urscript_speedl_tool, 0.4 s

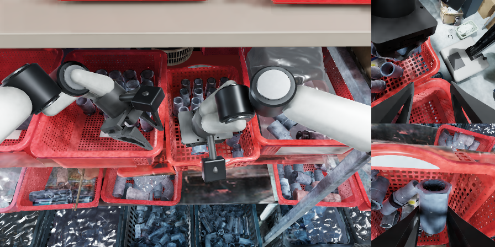R 31 502 325, -12 94 31, -98 -6 -19, 33. L -65 455 294, 61 75 -24, -39 3 -92, 48. Camera 600, 0 81 58, 100 -1 0

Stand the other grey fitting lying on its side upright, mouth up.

speedl(in_tool([0.002, -0.053, -0.019, 0.33, -0.36, -0.50]), a=5) # right
rq_move(255) # right
speedl(in_tool([0.024, -0.073, 0.008, -0.05, 0.25, -0.41]), a=5) # left
rq_move(117) # left
